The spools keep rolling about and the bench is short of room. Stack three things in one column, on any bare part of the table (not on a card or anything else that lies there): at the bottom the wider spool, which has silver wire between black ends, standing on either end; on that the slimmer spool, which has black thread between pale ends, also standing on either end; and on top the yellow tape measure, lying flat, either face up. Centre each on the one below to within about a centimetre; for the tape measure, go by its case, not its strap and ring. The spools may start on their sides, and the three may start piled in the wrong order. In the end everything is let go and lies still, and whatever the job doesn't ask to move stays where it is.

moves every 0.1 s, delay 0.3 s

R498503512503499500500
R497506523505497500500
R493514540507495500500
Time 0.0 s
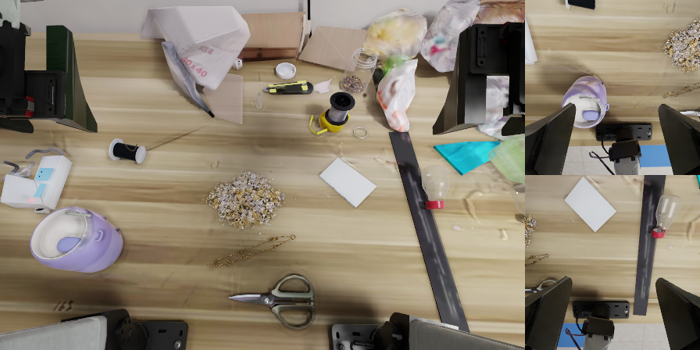C561 R572564307500588548600500499087 L434566307503589545600497499087

R487520554509492500500
R481528566510489500500
R479531573511488501500
R477532576511488501500
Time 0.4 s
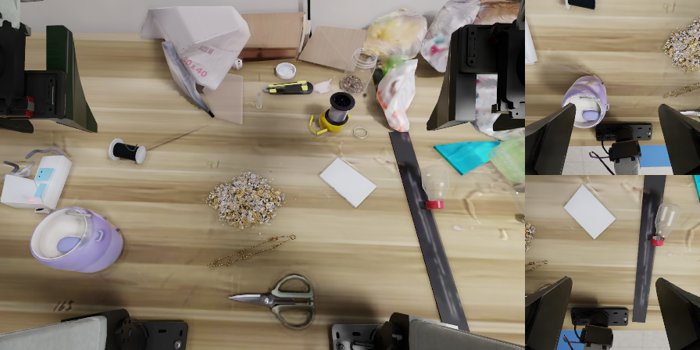C561 R572567312500586550600500501087 L434566307503589545600497499087

R476531576512487502500
R475532574511486502500
R475532572511485502500
R476530567510486501500
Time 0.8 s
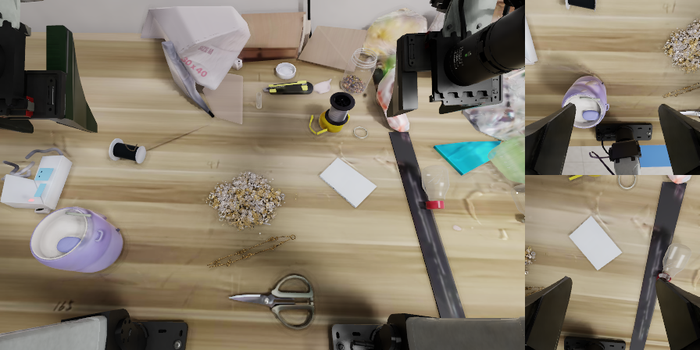C561 R567580331494585553599500510087 L434566307503589545600497499087

R477526561509487501500
R480516550509489501500
R483505543510490501500
R487497532509492501500
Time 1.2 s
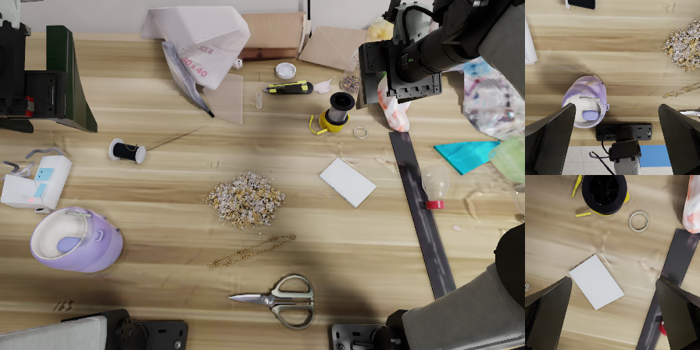C561 R561595349487583554598501521087 L434566307503589545600497499087

R488494526508493501500
R489493519506495501500
R490493514505495501500
R490492512505495501500
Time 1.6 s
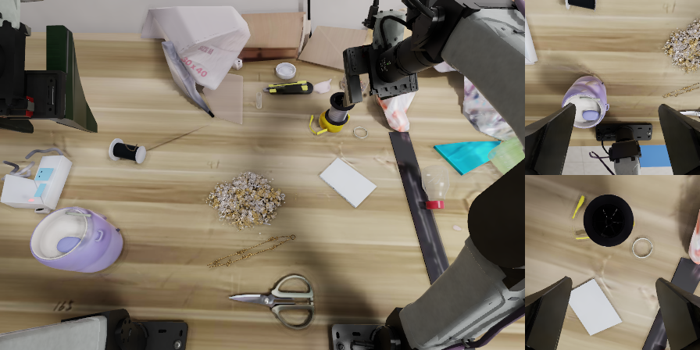C561 R559601359484582556597501526087 L434566307503589545600497499087

R491492511505495501500
R491492511505496501500
R491492511505496501500
R492494509504496501500
R495496506502497501500
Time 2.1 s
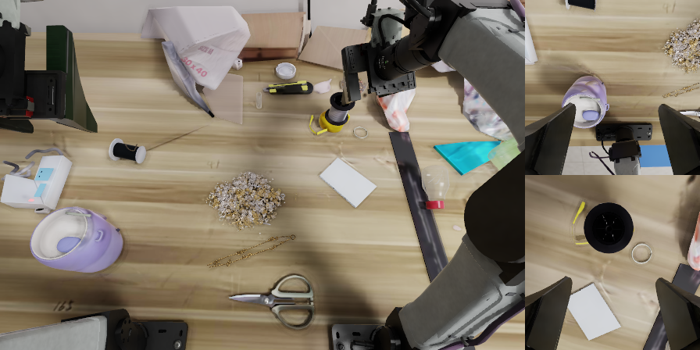C561 R558601360483581557596501527087 L434566307503589545600497499087

R498499503
hold
hold
R501501498
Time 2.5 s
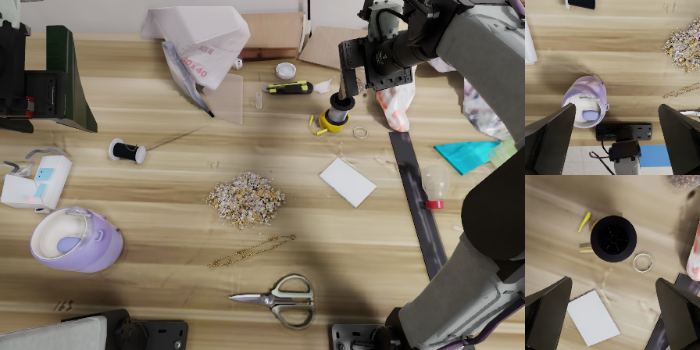C561 R556599363481578559595501530087 L434566307503589545600497499087

R501501498
R501501499
R501501498
R501501498
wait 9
R499507505501501500500
R498512512
R495524519
R493534526502501500500
R492534526503501499500
R491530524504501499500
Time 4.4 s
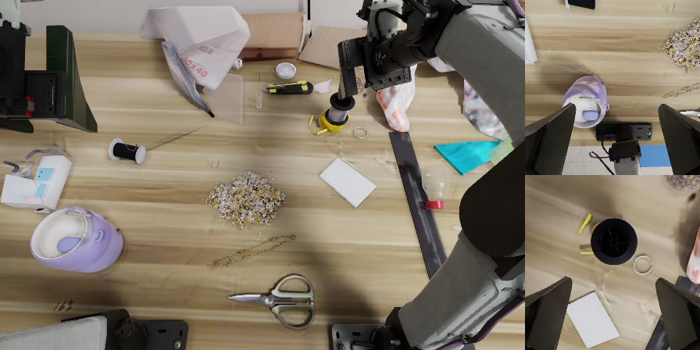C561 R556601364480579559595501531087 L434566307503589545600497499087

R493527519504502499500
R495528516503502500500
R497526511501502500500
R498522508
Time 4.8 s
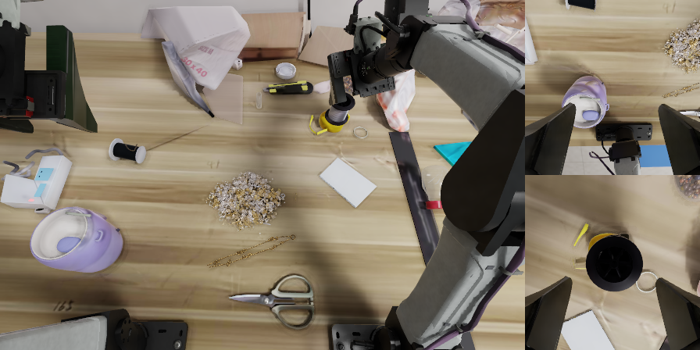C561 R554610369479579558595501532087 L434566307503589545600497499087

R499514506
R499510504501503499500
R499508504
R499508503
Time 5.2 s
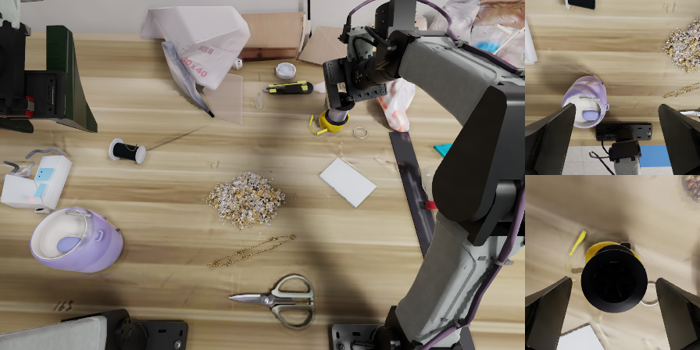C561 R553616372479579558595502532087 L434566307503589545600497499087

R498508503
R498508503
R499508502
R501506501
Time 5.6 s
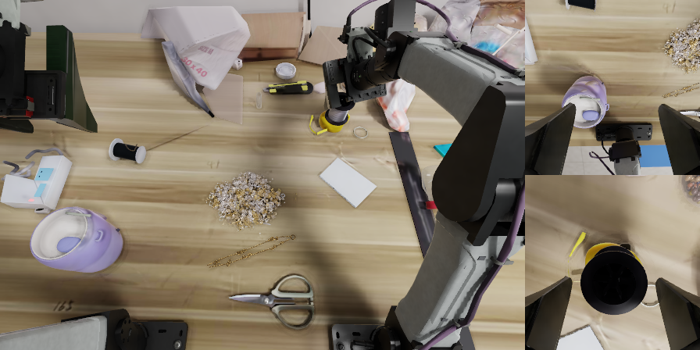C561 R553617372479578558595502532087 L434566307503589545600497499087

R502503501
R502500501
hold
hold
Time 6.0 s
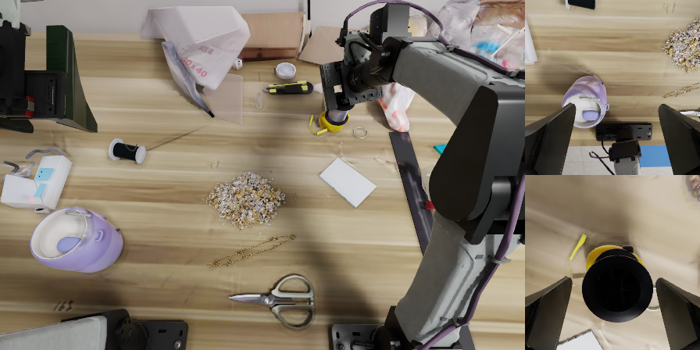C561 R552619372480579558595501531087 L434566307503589545600497499087

hold
hold
R500499500500499500461
R500500500500499500461
R500500500500499500476
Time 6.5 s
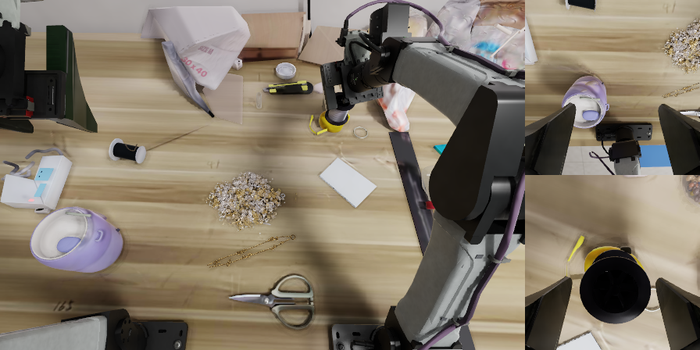C561 R552619373481578559595501530087 L434566307503589545600497499087

R500500499499499500485
R500500499499500500485
R500500499500500500485
R500491495498500500490
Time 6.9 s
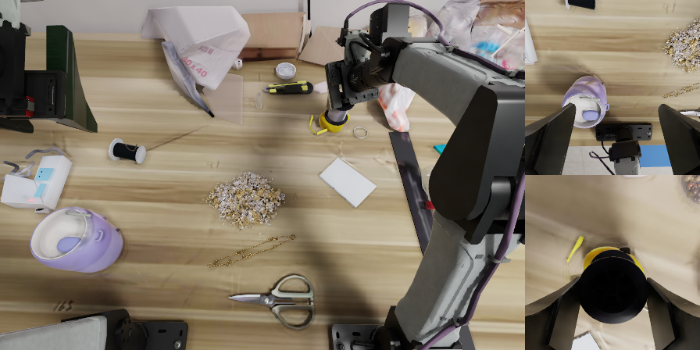C561 R553619373481578559595500530064 L434566307503589545600497499087

R500482491496499500490
R491466491497496500490
R482451493500492500490
R456459490504482500490
R432476483505473501490
R416491471503467501490
R412494465503464502490
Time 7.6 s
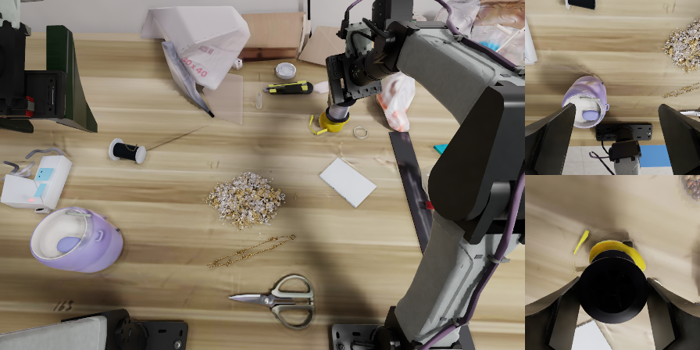C561 R551613372480580557595500532064 L434566307503589545600497499087

R415488468505465503490
R419482473507466505490
R429483481509471505490
R437489485508475506490
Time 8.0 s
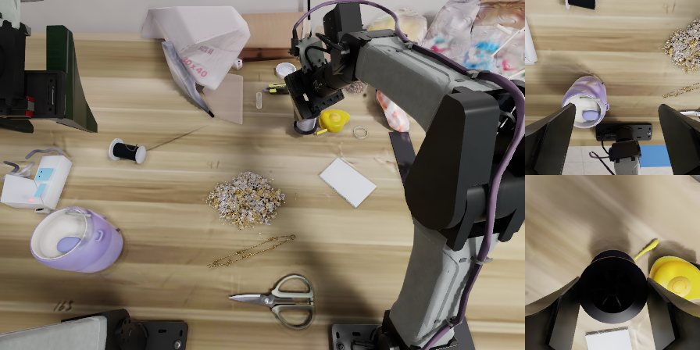C561 R526619363466583544580502559064 L434566307503589545600497499087

R459502493507483505490
R476515499505490505490
R490519501503495503490
R495516502502497503490
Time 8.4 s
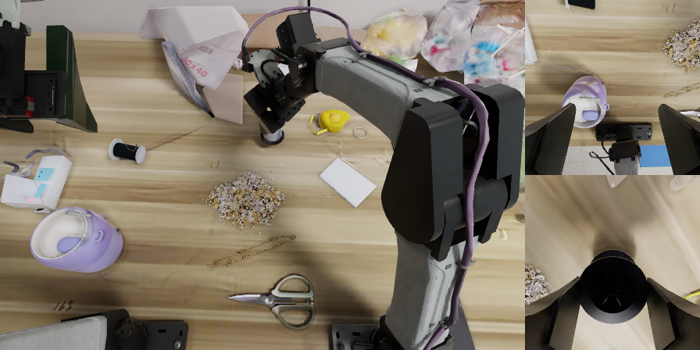C561 R505619355453581535561501579064 L434566307503589545600497499087

R494507504503497503490
R494500505504497504490
R495500503503497503490
R495500502502497503490
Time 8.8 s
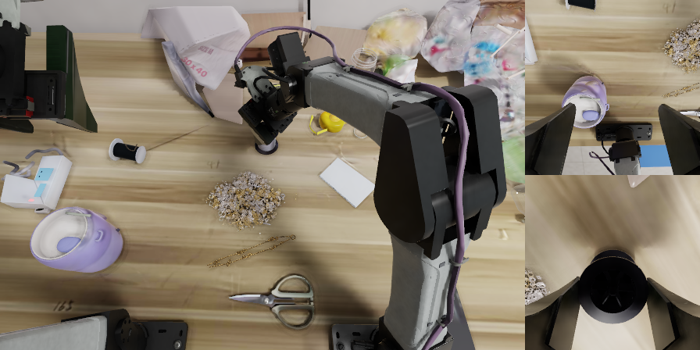C561 R502627353452581532558502582064 L434566307503589545600497499087

R496500500501497503490
R496499500501498503490
R496499500501498503490
R497499499500498502490
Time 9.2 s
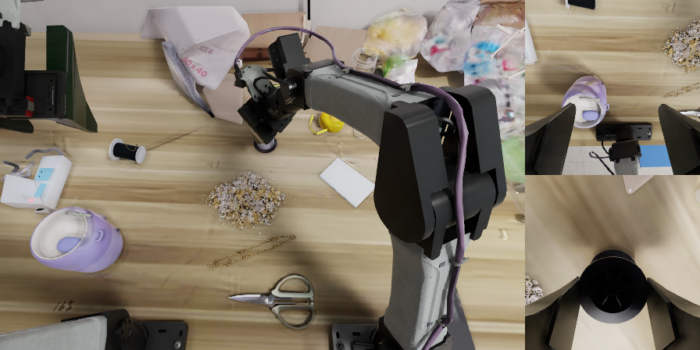C561 R502627354451580534557500582064 L434566307503589545600497499087

R497499498
R498499498
hold
hold
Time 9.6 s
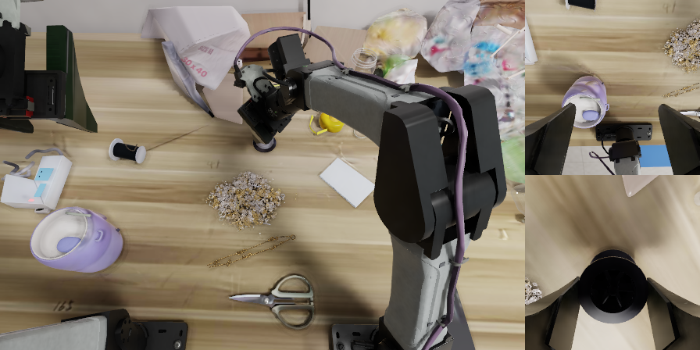C561 R501627355450579534557500582064 L434566307503589545600497499087

hold
hold
hold
hold
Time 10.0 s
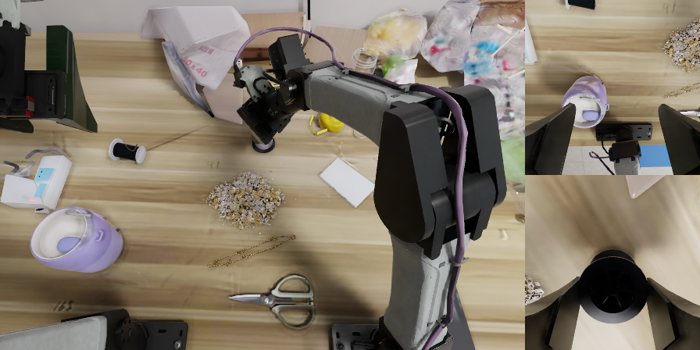C561 R501627354449579533556501583064 L434566307503589545600497499087

R501500500500500500524 L498505505499494498500
R500500500500500500524 L495509510499488497500
R500500500500500500520 L491520518496480494500
L487528523494473493500
R504492495499500499500 L483534527492467491500
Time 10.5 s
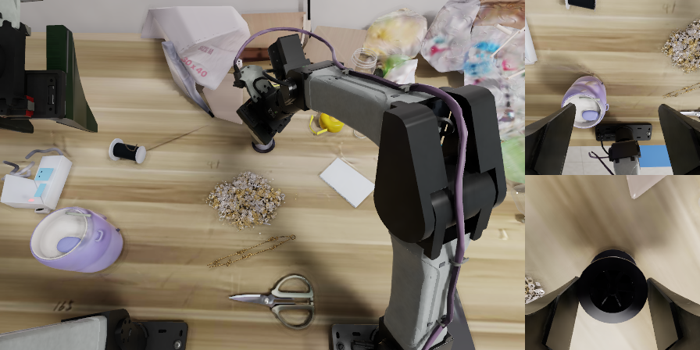C561 R501627354448579533556502583076 L434566308503589545600497500087

R508485490497500498500 L482536528491464491500
R513470487497500498500 L481536528491463491500
R516454486 L482536527490462491500
R527437492502504500500 L483536526490462491500
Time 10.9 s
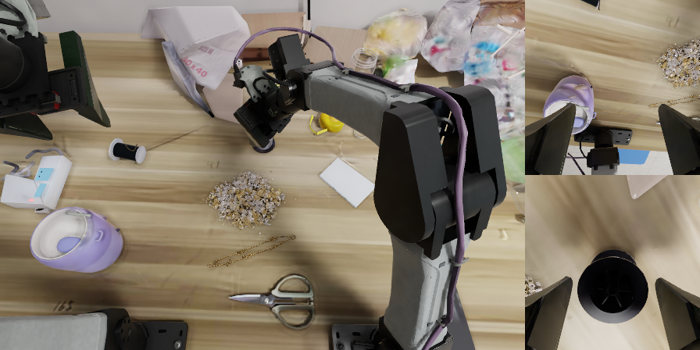C561 R501627354448579533555502583086 L432575314501593538597489524087

R538425498505508502500 L483535525490462491500
R553424499505512502500 L482531526490462492500
R562429498504514501500 L482528527491462493500
R565435495503515501500 L482529527491462493500
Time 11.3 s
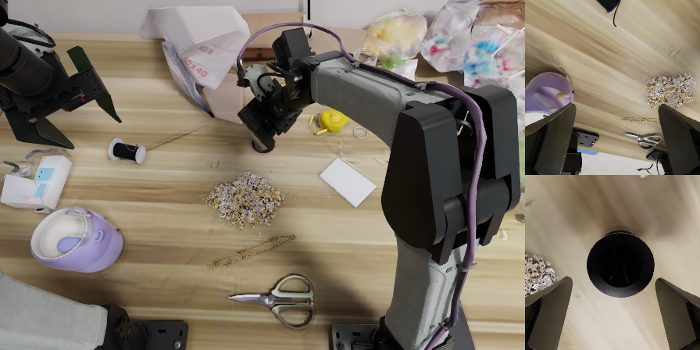C561 R506621350451582529556505582086 L427588322500597525581485557087

R565437492502515500500 L483531524489462492500
R563437491502514500500 L483530523489465492500
R562435491502514501500 L485529521489467492500
R558439490503513501500 L489523514490474493500
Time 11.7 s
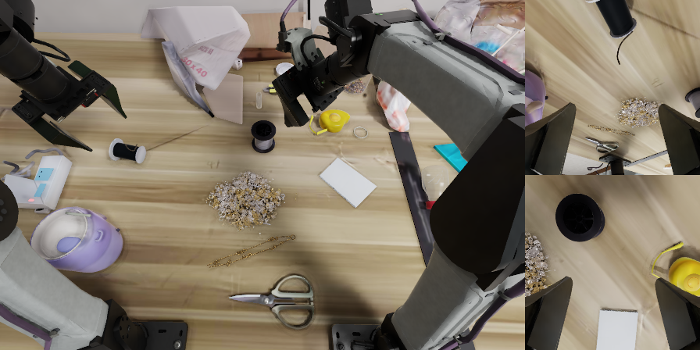C561 R525604352455580540569502573086 L422600331502599515555487582087

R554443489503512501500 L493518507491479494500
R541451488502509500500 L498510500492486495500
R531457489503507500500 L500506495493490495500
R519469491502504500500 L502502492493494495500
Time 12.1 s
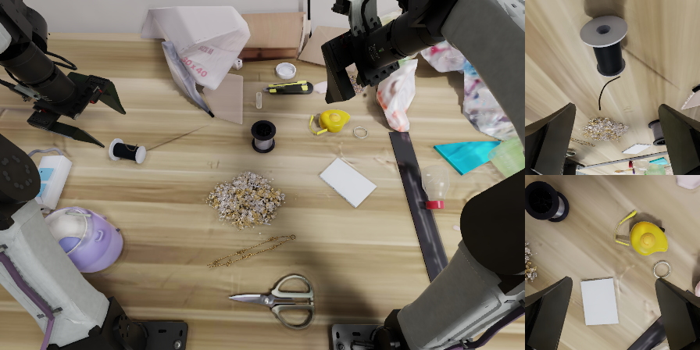C561 R546589354462578549580501560086 L416610341503599510529490595087

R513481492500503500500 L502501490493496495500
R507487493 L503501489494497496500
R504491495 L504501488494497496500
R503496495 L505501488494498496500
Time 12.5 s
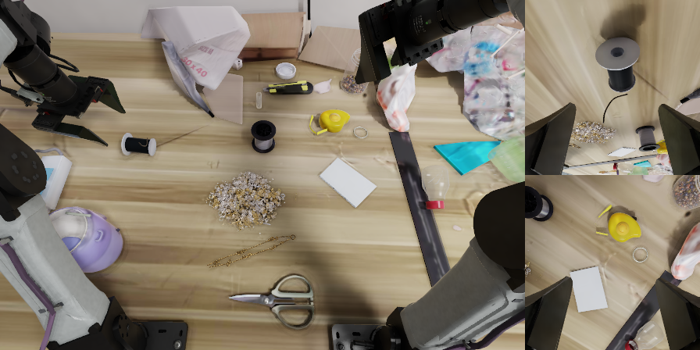C561 R556578354466576555584498554086 L415612344503600509521490597087

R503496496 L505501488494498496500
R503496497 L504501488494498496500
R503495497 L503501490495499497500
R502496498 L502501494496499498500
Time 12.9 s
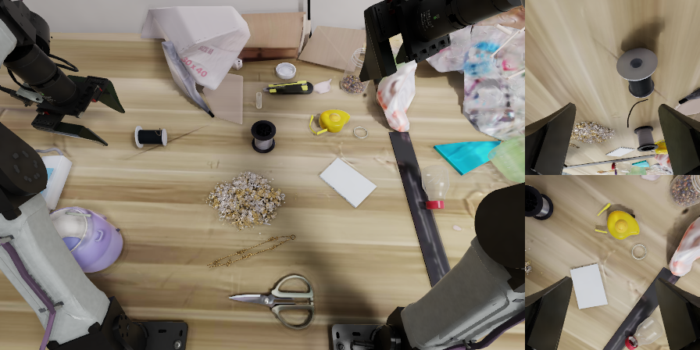C561 R556576353466576555585498553086 L415612344504600508520491598087

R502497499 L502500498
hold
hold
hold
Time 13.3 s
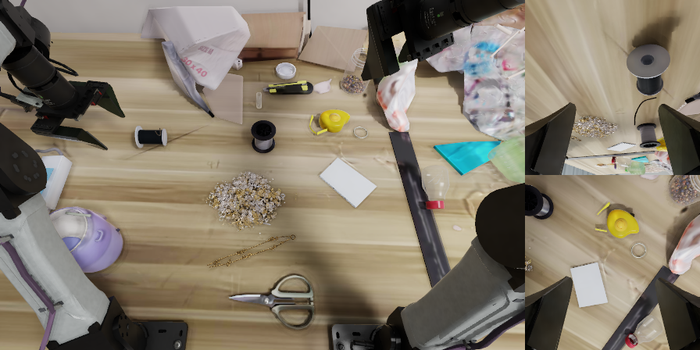C561 R557575352467576555585498553086 L415613341507600503518495598087

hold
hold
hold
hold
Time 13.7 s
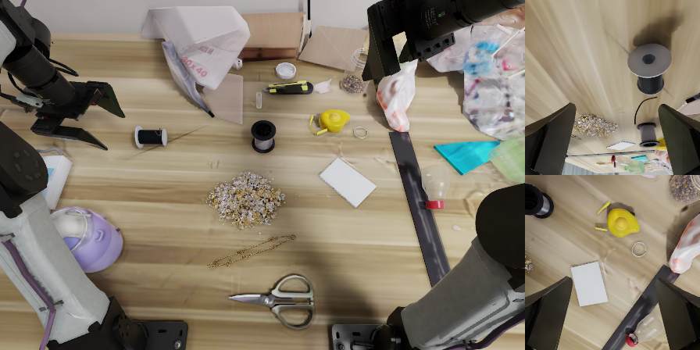C561 R557575352467577555585499553086 L416612341507600503518496598087

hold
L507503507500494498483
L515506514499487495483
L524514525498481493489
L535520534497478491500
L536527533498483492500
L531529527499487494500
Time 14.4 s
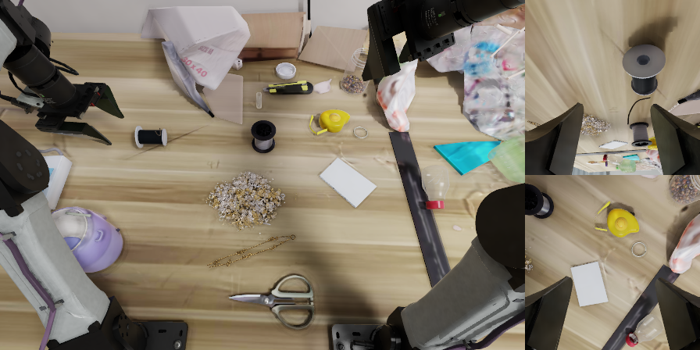C561 R557575352467577555585499553086 L416613343508600504510495599070

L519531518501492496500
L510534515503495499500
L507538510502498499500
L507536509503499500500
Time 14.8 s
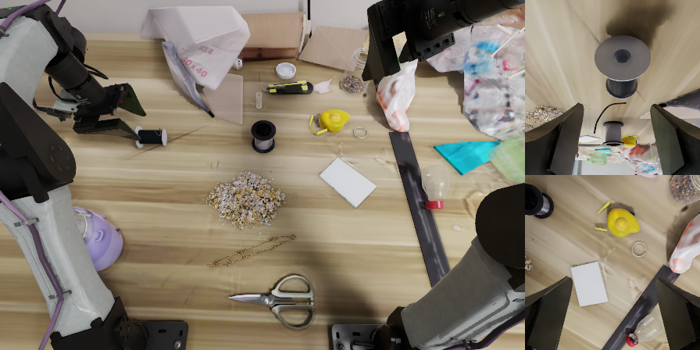C561 R557575352467577555585499553086 L426621351515599502495499600070

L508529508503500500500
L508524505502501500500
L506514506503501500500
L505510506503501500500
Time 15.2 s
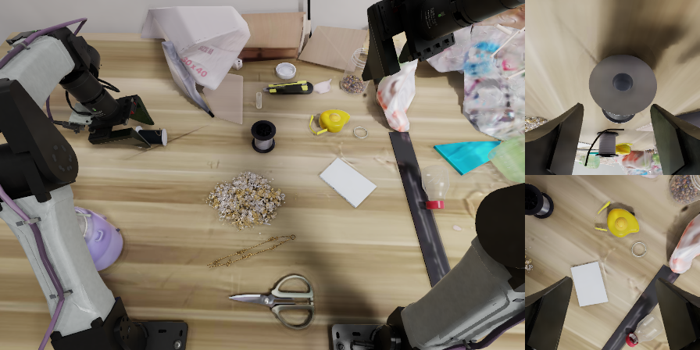C561 R557575352467577555585499553086 L428630351517599500491502600070

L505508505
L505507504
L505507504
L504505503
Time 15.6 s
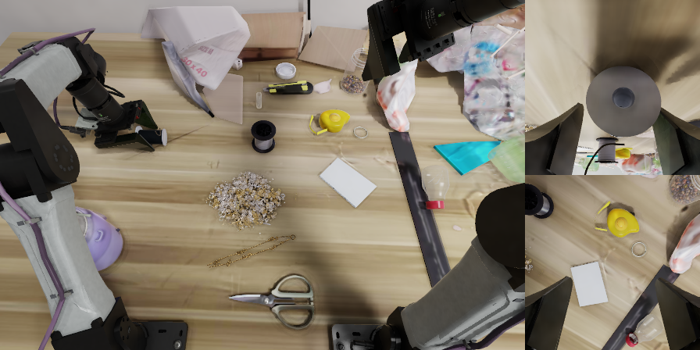C561 R557575352467577555585499553086 L428633351517599500491501600070

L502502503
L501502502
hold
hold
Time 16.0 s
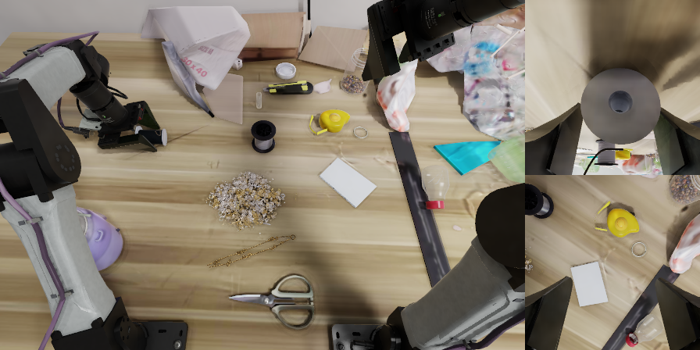C561 R557575352467577555585499553086 L429635352517599502492500600070

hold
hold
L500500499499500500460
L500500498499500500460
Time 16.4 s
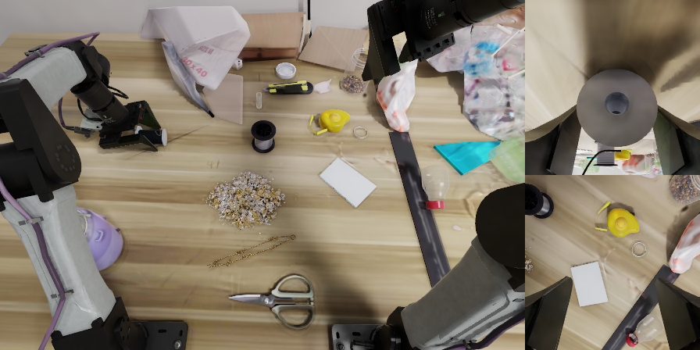C561 R557575352467577555585499553086 L429635353517599502492499600070

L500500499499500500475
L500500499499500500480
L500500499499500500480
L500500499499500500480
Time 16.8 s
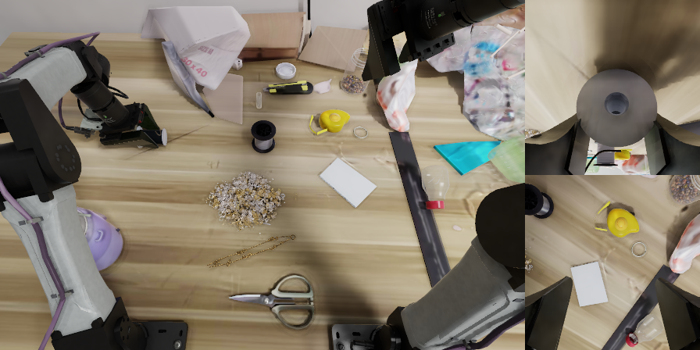C561 R557575352467577555585499553086 L429635353517599503492499600050

L500489495498500500490
L500479492496500500490
L502460497500502505490
L504446503505504510490
L518451506511510518490
L528455508517514526490
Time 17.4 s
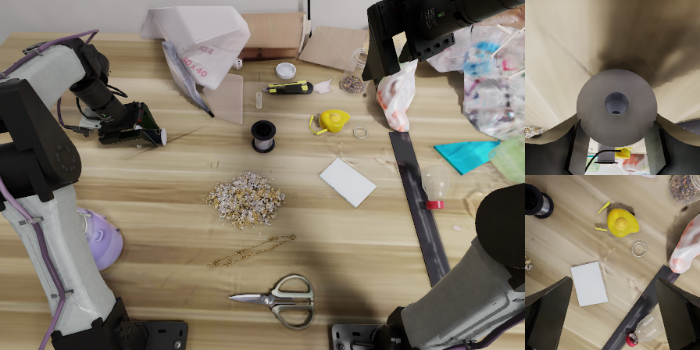C561 R557575352467577555585499553086 L430633353517599502492500600050

L535457507520517530490
L534459513524518532490
L528463518526517533490
L523467518526516533490
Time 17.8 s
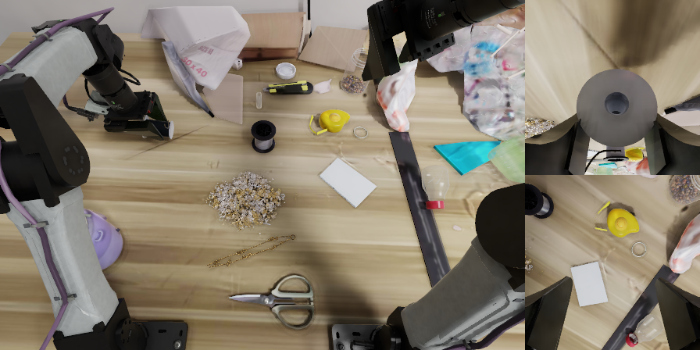C561 R557575352467577555585499553086 L439625352505600505505495600050

L521466519527516533490
L521462521528517532490
L522458522529518532490
L523455523530518532490
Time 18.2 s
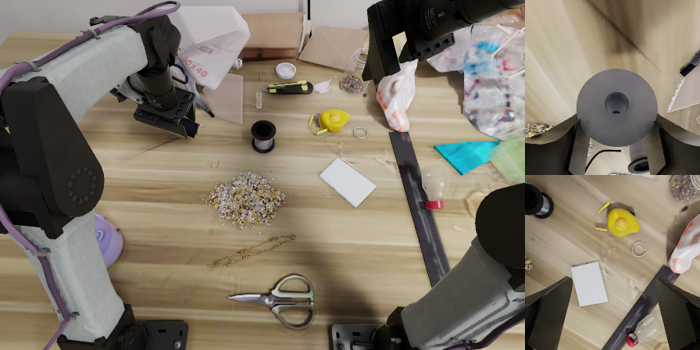C561 R557575352467577555585499553086 L456621351482596520530486594050

L525453523530518532490
L527451523531518531490
L528449523531517530490
L530446522532517529490
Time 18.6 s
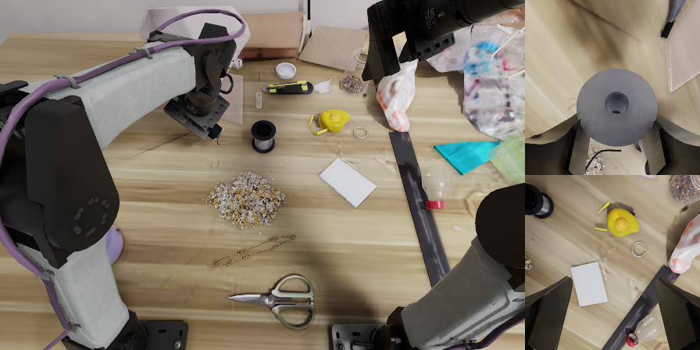C561 R557575352467577555585499553086 L470619352465584541556483581050

L533442522532516528490
L535440521532516527490
L536441519531514524490
L534447516530512521490
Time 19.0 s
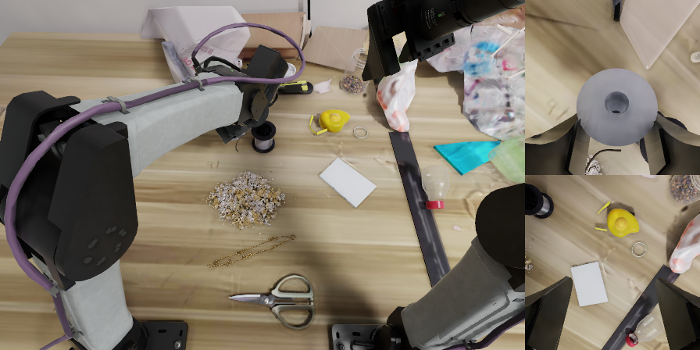C561 R557575352467577555585499553086 L484617353459565564579489561050

L523464513525507515490
L514482511520502510490
L501491510514498506490
L494498507510496504490
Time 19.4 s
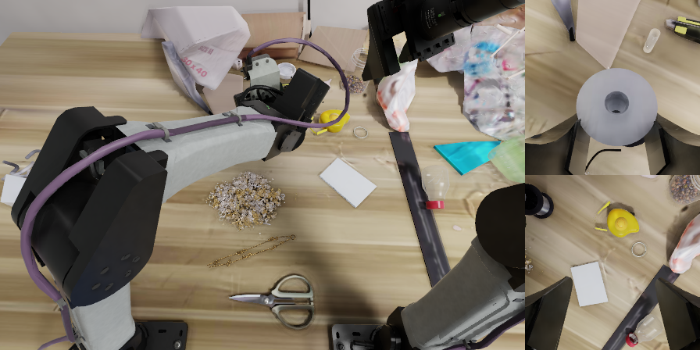C561 R557575352467577555585499553086 L499612354465542584592499539050

L492492505508495502490
L493485506509495500490
L494482506509495499490
L494482506509495499490
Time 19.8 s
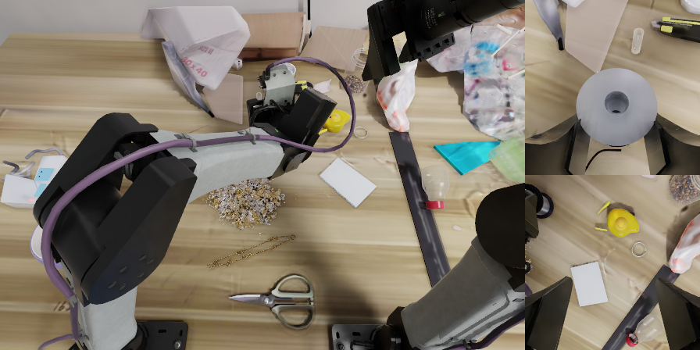C561 R557575352467577555585499553086 L502615355467534588594504534050

L493483505508494500490
L493484505508494500490
L494486504507495500490
L496488504506497499490
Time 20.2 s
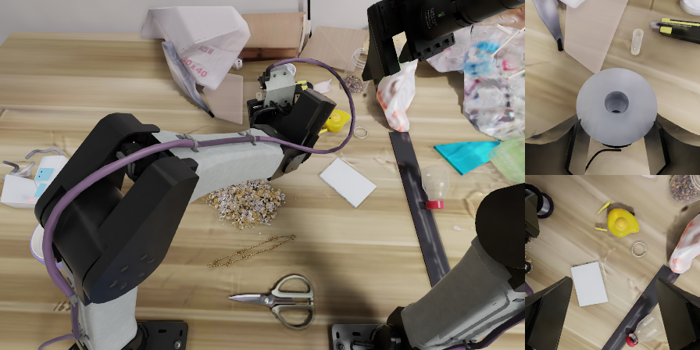C561 R557575352467577555585499553086 L502615355466533588594504534050

L497492502504498499490
L498495501
L499496501
L500497501
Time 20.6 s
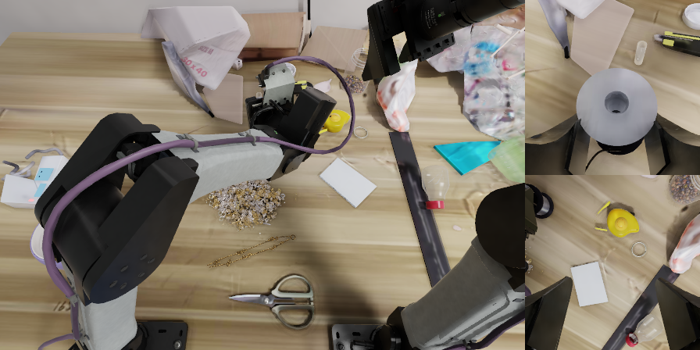C561 R557575352467577555585499553086 L501612356463528589592502538050

L500497500
L500498500
L500498500
L500498500
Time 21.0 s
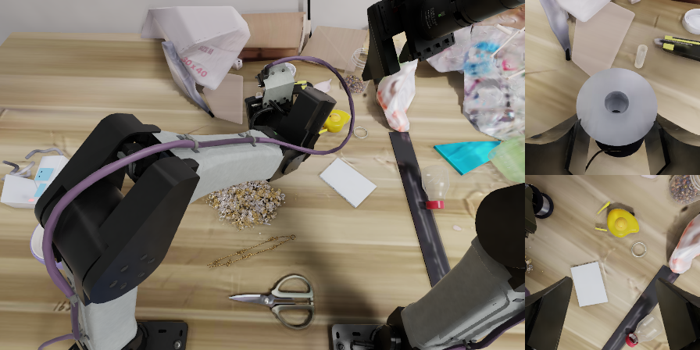C561 R557575352467577555585499553086 L501612356462527589592501539050

L500498500
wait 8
L503503498
L506508497499500499490
L505509497
L506511497
L505513498
L505515497
L505514497
L505514497
L505514497
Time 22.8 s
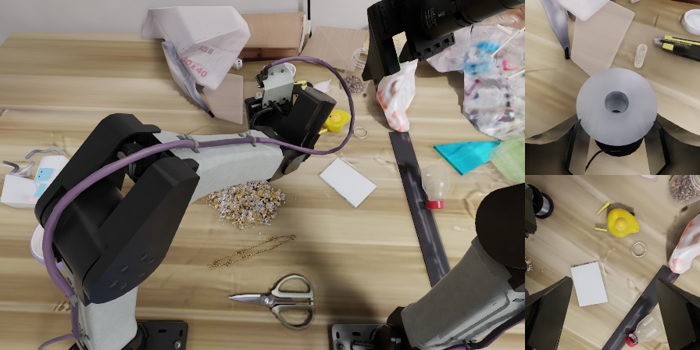C561 R557575352467577555585499553086 L501612356462527589592500539050

L504514497
L504514498
L503514498
L502514499
L500511499
L500505500
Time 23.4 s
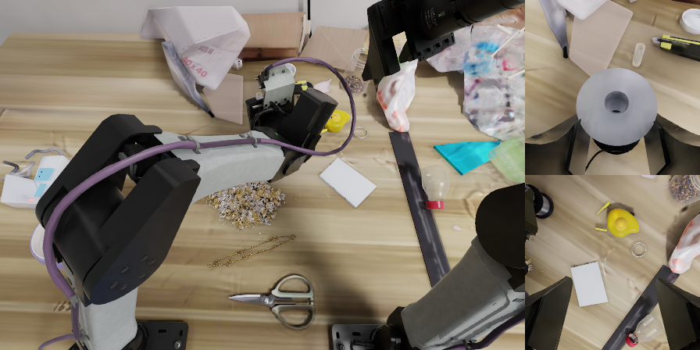C561 R557575352467577555585499553086 L502612356463527589592500539050

hold
hold
hold
R501504505501508500500 L500499501500500500539
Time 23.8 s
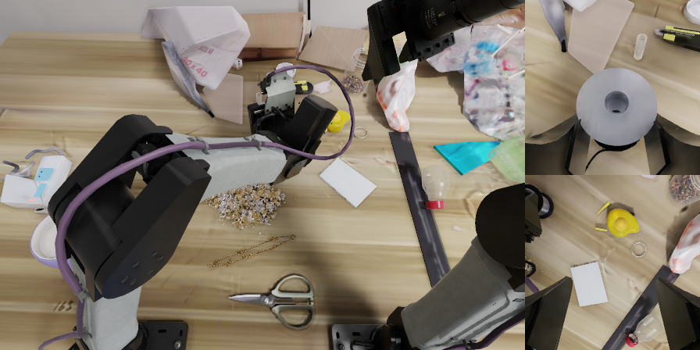C561 R557575352467577555585499553086 L502616355462528588592502539050

R502508510501515501500 L500499501500500500539
R500520513498525501500 L500499501500500500530
R498525512497533501500
R492528511496538501500 L501497491500499501500
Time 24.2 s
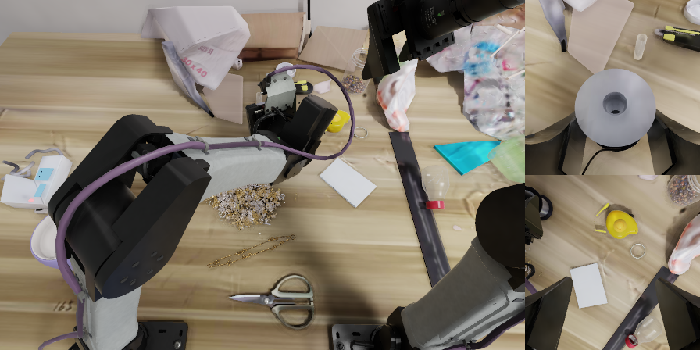C561 R557576353468576556586499551086 L502616355462528588592502539072

R490530510496541501500 L502496481499498501500
R492529510497543500500 L506489467498498502500
R495535510496544500500 L506483457496499504500
R495543510494544499500 L499465452493500502500
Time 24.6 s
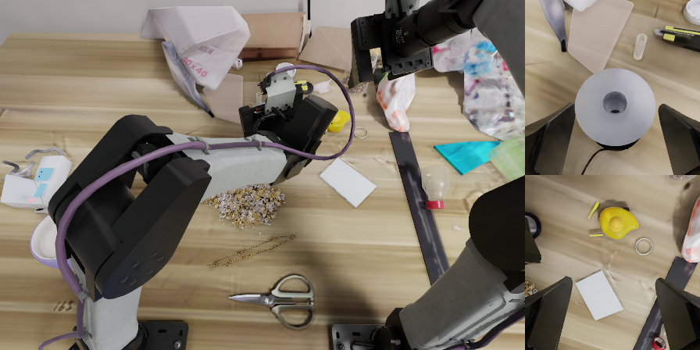C561 R556587357482580557596503526086 L503616355462528588592501539087

R495550509491544499500 L490447452491501500500
R495550507491541499500 L468451449486502496500
R495541507493538498500 L453464445480504493500
R496527503495531497500 L441485438474507493500
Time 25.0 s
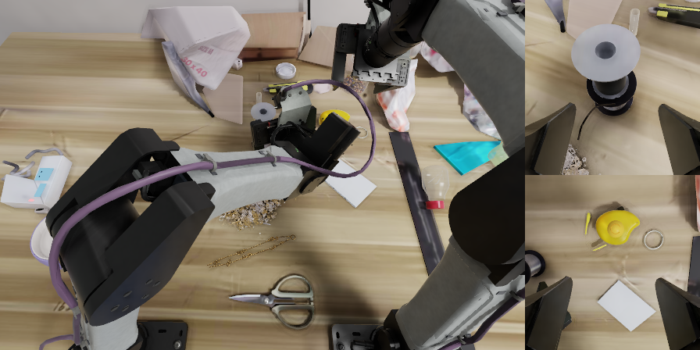C561 R552597360503583556599504489086 L508614343464531588593504536087

R497519500495525497500 L437502434470509495500
R498513495495517496500 L434509434468509495500
R500510493495511496500 L436509434468509495500
R501507490495507496500 L442506437471509494500
